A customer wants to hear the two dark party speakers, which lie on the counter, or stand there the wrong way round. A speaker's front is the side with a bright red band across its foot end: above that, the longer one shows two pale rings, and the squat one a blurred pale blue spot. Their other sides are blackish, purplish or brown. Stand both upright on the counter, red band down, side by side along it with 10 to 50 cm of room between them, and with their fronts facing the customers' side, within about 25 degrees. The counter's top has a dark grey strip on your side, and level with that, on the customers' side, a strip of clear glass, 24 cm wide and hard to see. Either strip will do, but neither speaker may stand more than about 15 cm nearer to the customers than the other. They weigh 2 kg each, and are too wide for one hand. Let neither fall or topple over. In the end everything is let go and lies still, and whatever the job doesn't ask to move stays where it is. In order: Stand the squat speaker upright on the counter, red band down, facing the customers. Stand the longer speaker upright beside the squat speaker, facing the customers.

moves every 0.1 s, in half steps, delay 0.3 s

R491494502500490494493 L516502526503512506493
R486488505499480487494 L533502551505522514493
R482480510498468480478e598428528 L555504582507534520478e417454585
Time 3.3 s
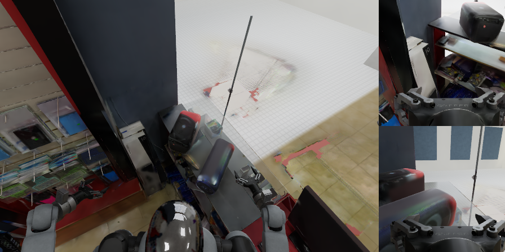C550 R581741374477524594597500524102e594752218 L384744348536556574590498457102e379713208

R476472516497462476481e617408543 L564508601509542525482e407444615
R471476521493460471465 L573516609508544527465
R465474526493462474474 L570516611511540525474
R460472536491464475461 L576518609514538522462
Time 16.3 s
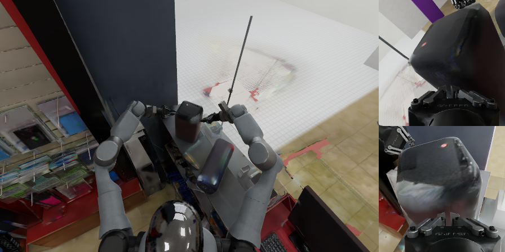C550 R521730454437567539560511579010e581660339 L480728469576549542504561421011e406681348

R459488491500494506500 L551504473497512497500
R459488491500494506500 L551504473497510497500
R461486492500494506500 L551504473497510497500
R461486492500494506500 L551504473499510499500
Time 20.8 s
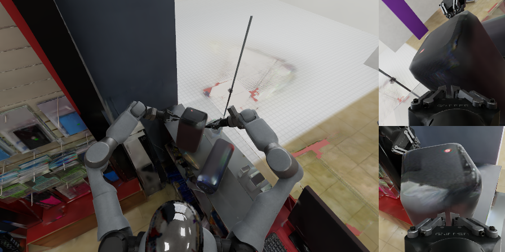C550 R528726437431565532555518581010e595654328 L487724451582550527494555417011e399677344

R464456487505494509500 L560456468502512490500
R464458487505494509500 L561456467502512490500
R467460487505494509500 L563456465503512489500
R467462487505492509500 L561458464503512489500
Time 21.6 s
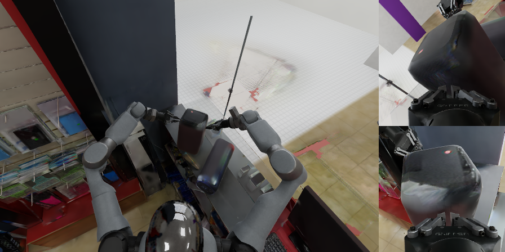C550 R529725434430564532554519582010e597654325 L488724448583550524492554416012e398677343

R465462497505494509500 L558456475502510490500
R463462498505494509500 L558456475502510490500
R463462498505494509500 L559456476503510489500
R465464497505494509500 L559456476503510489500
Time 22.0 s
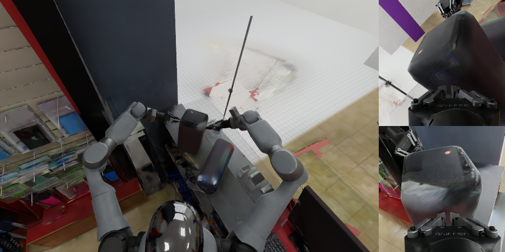C550 R529725433430564532554519582010e598654325 L488724447583551523491554416012e398677343

R465464497504494507500 L559456476503510489500
R465464497504494507500 L558456475503512489500
R463464498504494507500 L558456475503512489500
R462464497504494507500 L558456478502510490500
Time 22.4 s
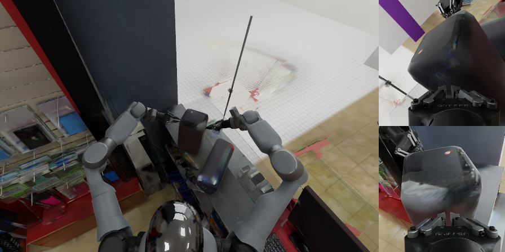C550 R529724433429563532554519582010e598654325 L488724447583551524491554416012e398677343

R462466497504494507500 L558456478502510490500
R462466497504494507500 L558456478503510489500
R462466497504494507500 L559454479503510489500
R462466497504494507500 L559454479503510489500
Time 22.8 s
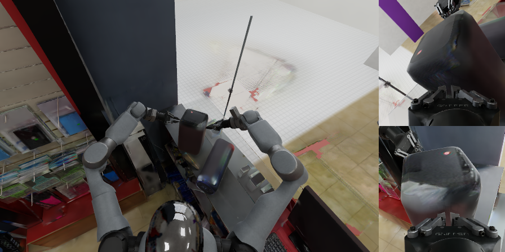C550 R529724433429563532554519582010e598654325 L488725447583551523490554416012e398677344

R462474497504494507500 L559464479503510489500
R463482495504494507500 L559472479503510489500
R468490494504494507500 L555482480502508490500
R472494493504494507500 L549486480503508492500
R476490494503496506500 L548486479502510493500
R474492486501496504500 L540492467500510494500
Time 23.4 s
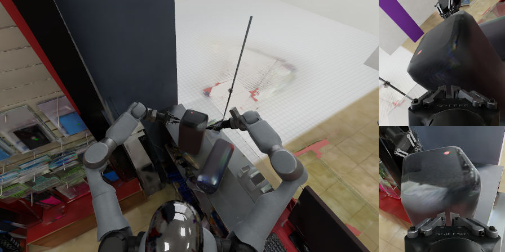C550 R529726433430563532554519582010e598654325 L489726447583551523490554416012e398677344

R471494477 L532496461500510494500
R472496472 L528500453499510496500
R475498472 L525502453499508496500
R477498475 L525504456500508497500
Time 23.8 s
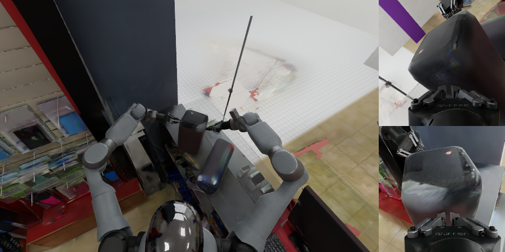C550 R529727432429562532553519583010e599654324 L488727447584549524491555417012e397678343

R480496480500500503500 L526502460499508499500
R482494486501500504500 L533498473500510497500
R482490489503498506500 L538494485502510496500
R481488488505498512500 L541494495503514495500
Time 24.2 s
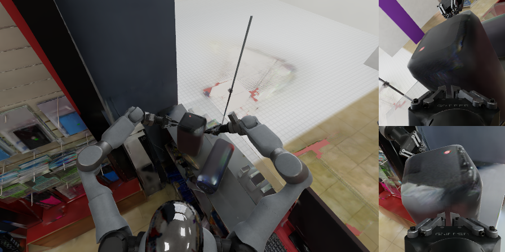C550 R526728427428562531552520583010e601653322 L486728442584549523491555417012e392678340

R480488486506498513500 L544494498505516493500
R481486490505498512500 L543496497503512495500
R477486489505498509500 L549498491504514496500e529518520
R484496491505500509500 L554494494506516495500
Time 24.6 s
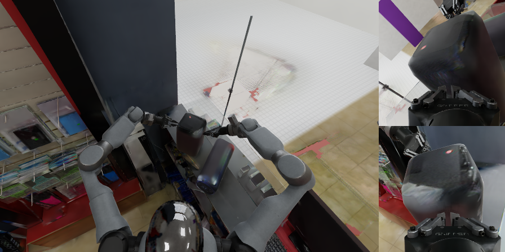C550 R525729425426559532552520583010e603654320 L486728443585548521489556418012e394679341

R478496487504498510500 L550498490504516496500
R479494489501496507500 L546500486502512496500
R482496489501498504500 L561498481504516496500e529514517
R488500495504500504500 L562498485504514496500
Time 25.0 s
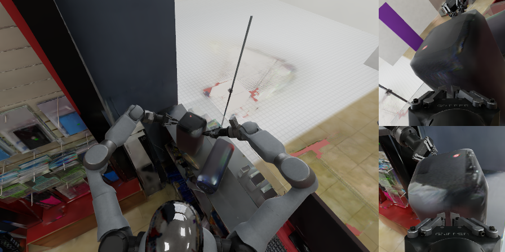C550 R523727424423553534551520584011e606655318 L486728447586546521487560421011e397682344

R485500495504500507500 L554504479503516500500
R485498492504498507500 L552506477503516500500
R486498491 L554504479501514499500
R484498491501498504500 L554506479501514499500
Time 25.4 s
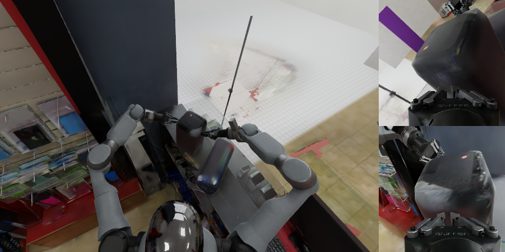C550 R521727422421550534549520584011e607656318 L487727449587544521486563423011e400684346

R486500494501500504500 L572506473504518499500e530516516
R487502498503500506500 L575506473506516500500e529514514
R487502498503500506500 L571506474504516499500
R487502498503500506500 L583512466507520502500e533510516
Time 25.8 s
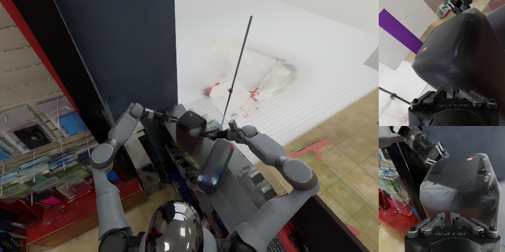C550 R518726421419547535548520585011e608658317 L486727451587544520484565426011e402685347

R489502497 L577512469505518503500
R487500501505500506500e508516500 L573518461504520504500e532510514
R485504498504500507500e510518502 L571516466504518504500
R489504497 L577516457501520504500e530510513
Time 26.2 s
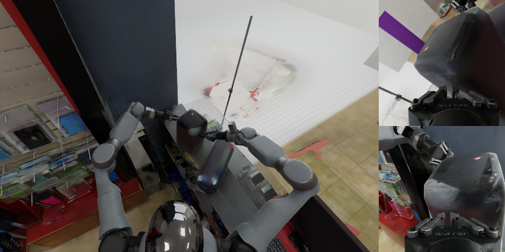C550 R517727421417544535548521586011e609659317 L487726453587544522483568429010e404686348

R496500501 L572514457499518501500
R493500504 L560518457497516500500
R493500504 L563518457496518498500e522508510
R493500504 L560518459494516500500
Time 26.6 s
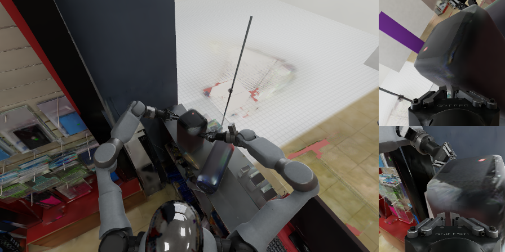C550 R515727420416540536547521586011e610661317 L488725455586545522481571432010e405686348

R493500504 L559518458496516501500
R494500503 L559516458497516503500
R494500503 L559516458497516503500
R494500503 L560516457497516503500
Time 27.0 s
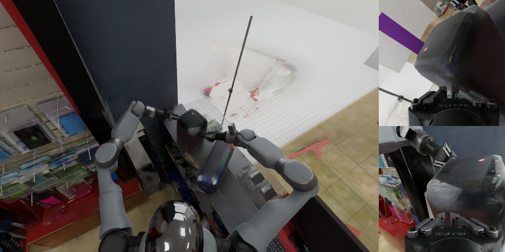C550 R515727421416540536547521586010e610661317 L488725455587544522481571432009e406687349

R494500503 L560516457497516500500
R494500503 L559516458497516500500
R494500503 L559516458496516501500
R507498493 L526508484499510501500
R519498485 L491500511501502501500
R509496492 L499498511501502499500
R496500504499502499500 L512494505500502494500
R518504481500498500500 L487500506498498504500
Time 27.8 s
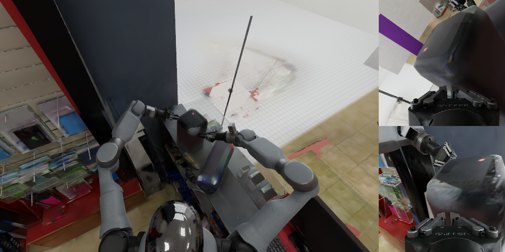C550 R516727420416540536547520586011e611661317 L488725455587545520479571432010e408687349

R551506455503494500500 L451514514494494514500
R588514440503490503500 L421532499491490526500e468482486
R599518433504486504500 L409542479493486534500
R608524432505488506500 L438548443491498529500
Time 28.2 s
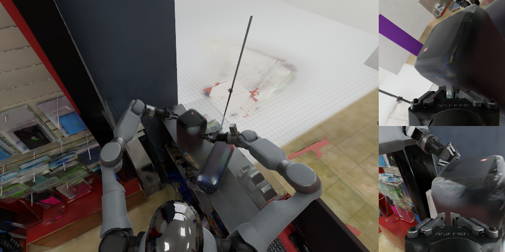C550 R519726417415540535546520587011e613662314 L486726456586547520478569431011e409687350

R611524430507488505500 L478556418490508525500
R610528425505488503500 L507564400492516518500
R607528425505488503500e540546434 L516560392492518510500
R596536424504490502500e534548440 L543562386493522504500
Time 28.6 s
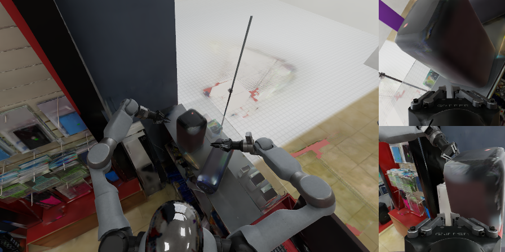C550 R535729404411537528537518591011e622666304 L470733453574563523471561426011e400683346

R588540427504492502500 L561560386494524500500
R566550430503490500500 L576554387495524497500e474528486
R556558434503492500500 L577554388493522495500e481532490
R535570437501492499500 L587544393495522491500
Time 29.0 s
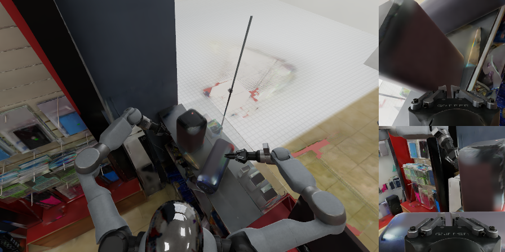C550 R558736386408534520526514596011e630675290 L474747431571570511457554428011e389682339

R523578442499492499500 L587542393496522493500
R499580445497490500500 L585542394496520493500
R486582448496490501500 L582542394496520493500
R469584450497490503500 L584542393496520493500
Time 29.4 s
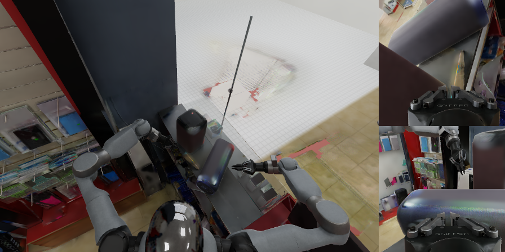C550 R567748373407534514519511598011e633680285 L489757411574567498449554433011e386687337

R462588448496492504500 L587540393496520493500
R458572457496492504500 L573532408496516493500
R459556467496492504500 L556528425497514494500e522498515
R477530483e500520508 L529516461499508499500e515488511
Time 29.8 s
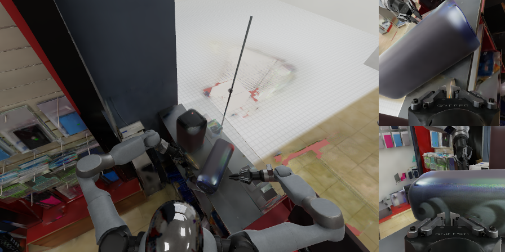C550 R563763364406533508512511599011e632683288 L506765391577563487444556439011e387691338

R490512492e503516495 L509506484
hold
hold
hold
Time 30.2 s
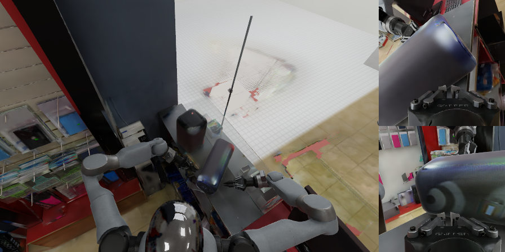C550 R557772358405531503508514599011e631687293 L516769379577560480441557443011e390692341

R496504501 L508504500
R488508505 L517508501
R484508506 L521508497
R483506508 L520508495
R483500508e501512499 L520504493e516484509
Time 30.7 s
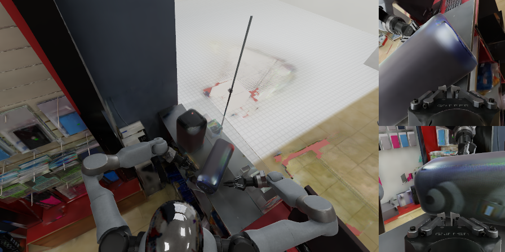C550 R557773359405531504508514599011e631688293 L516770379577560480441557443011e391692341

R483496508e503514495 L520502490e516480509
R487492509 L515498487499502499500
R488492508501502501500 L514498485
R490492507 L515498484497504497500
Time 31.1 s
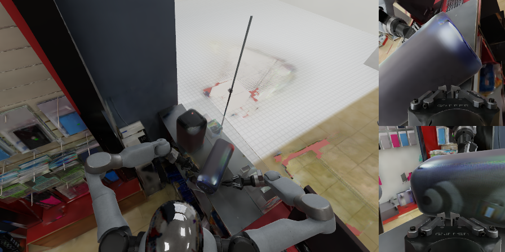C550 R554774360405531503508514599011e631689294 L520771379577560480441557443011e394691343

R488490508503500503500 L520496480
R488490508 L518496481e511488506
R488492508 L518496481e511488506
R488492508 L518496481
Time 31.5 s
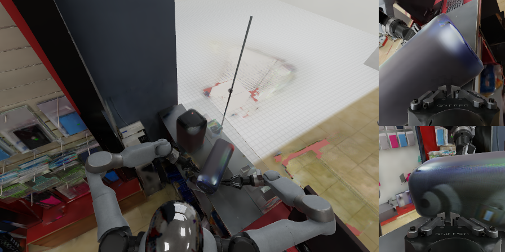C550 R553773361405531504509514599011e631689293 L521771378577560480441557443011e395690343

R488490508e501506499 L518496481
R488490508e501506499 L518496481
R488490508 L518496481
R488492508 L518496481
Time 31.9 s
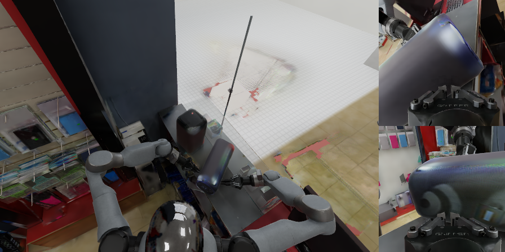C550 R553773361405531504508513599010e631690293 L521771378577560480441557443011e395688344

R488490508 L518496481
R487488509 L522492477499504496500
R485484511 L527488473497506494500
R482482513504500504500 L528486472497506494500
R481480515504502504500 L533482471499506493500
R479478516504502504500 L534480469499506493500
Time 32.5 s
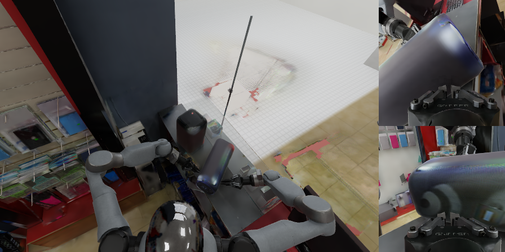C550 R553773361405531504508513599010e631690293 L521771378577560480441557443011e395688344

R478476517504500504500 L534478469498506491500
R477474507503500506500 L533468459495506491500e507488502
R475472499500500508500e505508488 L530462452495506491500e501484499
R472468490498500510500e507508481 L524462443493508493500
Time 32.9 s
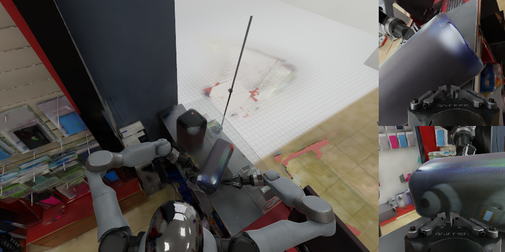C550 R552773361405531504509513599010e632690292 L521771379577561480441557443010e395688344

R471464486497500508500 L522462440493508493500
R467464484497498508500 L519464440492508494500
R467462484498498510500 L517464441492508494500
R459444464488498514500 L508446425488508495500
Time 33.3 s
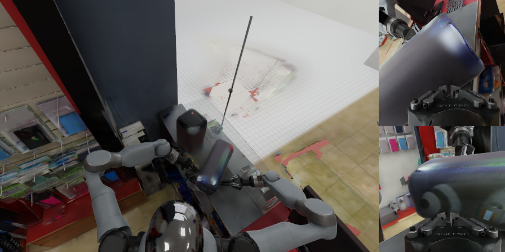C550 R551772359404529504509517598010e632692290 L520769376577561480441555442010e394686343

R452424444481498517500 L499426406483508496500
R450412435479498519500 L493416402485508498500
R450410435479498519500 L492416405485508498500
R452410441479498519500 L495416410485508498500
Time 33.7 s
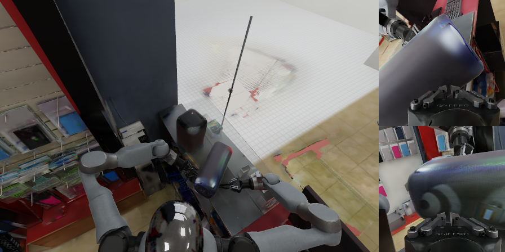C550 R548767352403526501508526596010e634691283 L516764369576561476440551438010e390683340

R456410445479498519500 L497418419485508498500
R463412455481498517500 L501418429485506498500
R469416463482498516500 L503422438485506498500
R476418476485498516500 L508426449486506496500e491490490
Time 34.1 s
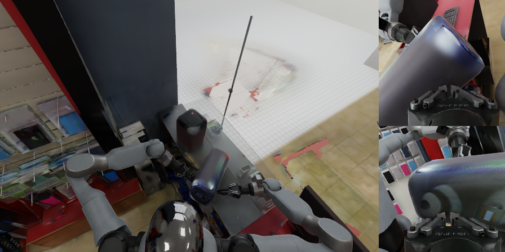C550 R541754339402517497505544590010e636693270 L510752356573561469437542434010e383677333

R482420483486500515500 L511428458489506497500e496492493
R489432497491500511500 L517438471490506495500
R494442508495500510500 L522448480490506495500
R495460510500500506500 L522466483493504495500
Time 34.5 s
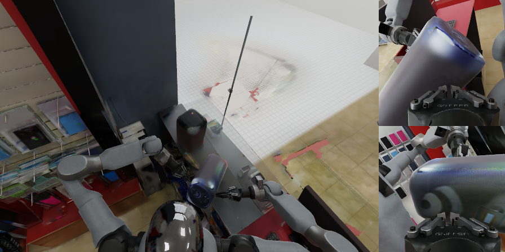C550 R538742331401509495501558582010e636695260 L507740349572559463436534431010e380673329

R495472507 L521476478497504494500
R493478504 L518482476497506494500
R493478504 L518484476497506494500
R493478504 L518484476497506494500
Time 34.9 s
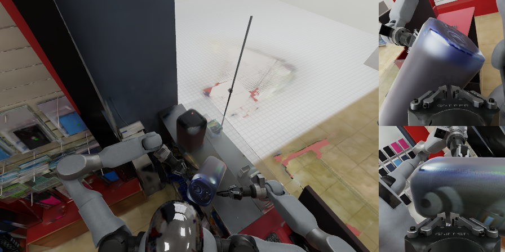C550 R538736331400506495500562579010e636696258 L508735350571558461436531429010e380672329

R493478504 L518484476497504494500
R493478504 L518484476497504494500
R493478504 L518484476497506494500
R493478504 L518484476499506496500
R493478504 L518484476499506496500
R493478504 L520484474497506494500
R493478504 L518484473497506494500
R493478504 L517484474497506494500
R494474505501500504500 L520480477497504494500
R497470505 L520474480497504494500
R501458513500504506500 L523464487497502494500
R503452519497506505500 L527456497497502494500
R507450526498506504500 L529454506497502494500
R507450529498506504500 L532454512496502496500
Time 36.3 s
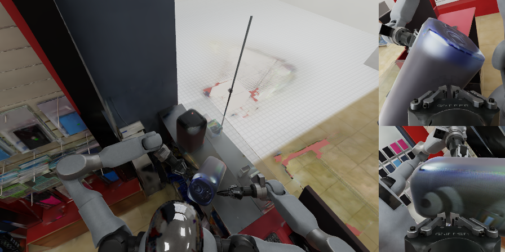C550 R539735332400506495500563578010e636696257 L508733350572558461437530429010e381672330

R508456530498506504500 L531460510497500494500
R507462526 L531466507
R507466526500504503500 L528468504
R503470521 L527472500
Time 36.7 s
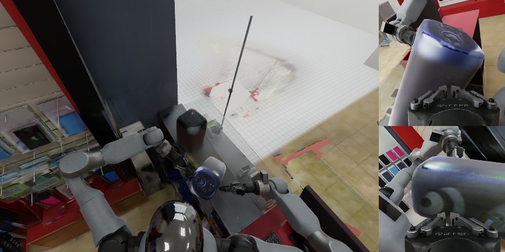C550 R541729336400506500504566575010e635697255 L511728355573557462438530427010e384670332

R503470521 L527474500499502496500
R504472523500502503500 L530474503
R506470527 L531472505499502496500
R504472526501504501500 L531474505
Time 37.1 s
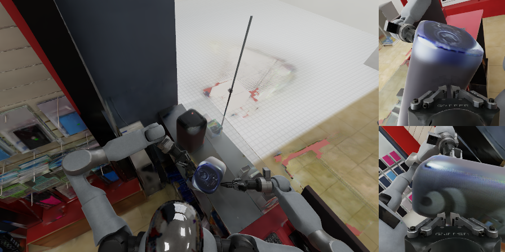C550 R543727341400506502506568573010e635697255 L513725359573557463439530426010e386669334

R506474527 L530476503497502494500
R508474527501502501500 L531478505497502494500
R507476529501502501500 L532478506
R508476527501502501500 L532480506499502496500
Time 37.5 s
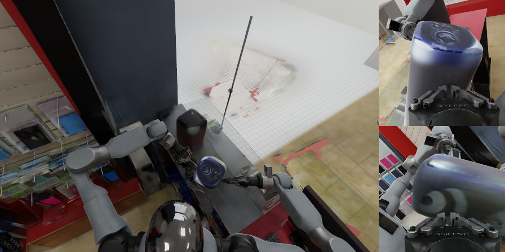C550 R546724345400506505508569572010e636696258 L515723364574557464441530425010e389668336

R504478523501502501500 L530482500
R504480523501502501500 L528482502
R506480527500502500500 L531484505499502496500
R505482530 L532484506
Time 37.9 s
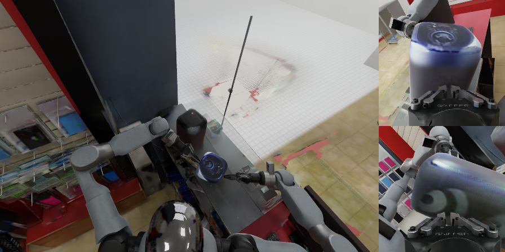C550 R548723350400507507510570571010e636695260 L518722369575557466442530424010e393668338

R505482530501502501500 L532486506
R503484527501502501500 L532486503499502496500
R504486526500502500500 L531488502
R506488527500502500500 L532490503
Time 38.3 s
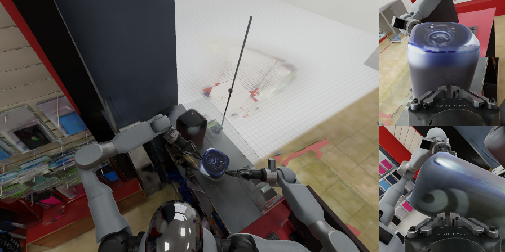C550 R551721355401508509512571570010e636694263 L521721374576557467444531423010e396668340

R507488529501502499500 L532490503499504496500
R506490527501502499500 L532490503
R504490526500502500500 L533492500499502496500
R499490517 L527492492
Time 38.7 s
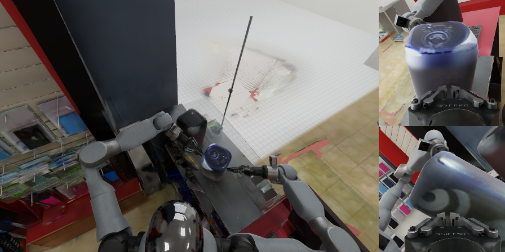C550 R553721360401508511514571569010e636693266 L524720379576556469445531422010e400668342

R498492515500500500500 L526492490
R499492517 L527494492
R498492518501500499500 L529494493
R496494517501502499500 L529494490499504496500
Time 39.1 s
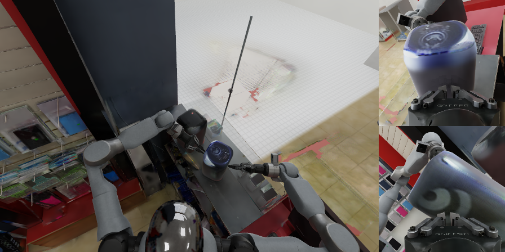C550 R556721364401509513516571568010e636691268 L526720383577556470447532422011e403668344

R498494515 L529494490
R496494514 L529494487
R495494512 L528494486
R495494510500498500500 L525494483497504497500
